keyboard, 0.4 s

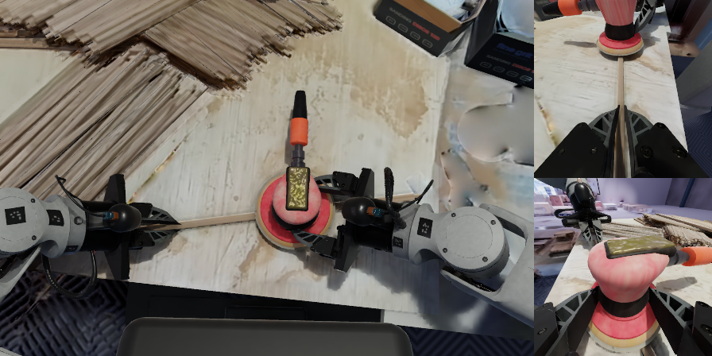R 43 775 126, -83 48 26, 30 1 95, 64. L -141 804 101, 71 70 9, 12 1 -99, 11. Camera 815, 0 98 21, 100 0 0

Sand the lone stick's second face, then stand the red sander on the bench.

R> a4 f1 s1 x40 L> x11
